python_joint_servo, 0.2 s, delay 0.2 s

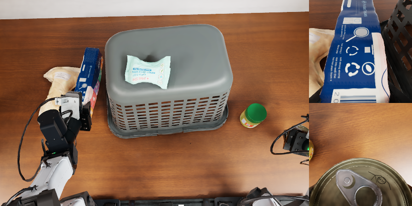R joints -52 68 36 -34 -21 -33, 210 -415 96, 54 -9 -84, -24 -97 -4, 74. L joints 14 75 17 25 19 11, 335 276 94, 86 -12 -50, -12 -99 3, 47. Camera 24 34 895, 36 0 -93, -2 -100 -1
right.servo_j([-0.905, 1.182, 0.632, -0.585, -0.371, -0.576])
right.gripper.move(0.074)
left.servo_j([0.243, 1.302, 0.298, 0.435, 0.324, 0.188])
left.gripper.move(0.047)

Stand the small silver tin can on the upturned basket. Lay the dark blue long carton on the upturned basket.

right.servo_j([-0.593, 1.141, 1.062, -0.937, -0.303, -0.433])
right.gripper.move(0.063)
left.servo_j([0.240, 1.289, 0.869, -0.099, 0.441, 0.240])
left.gripper.move(0.036)
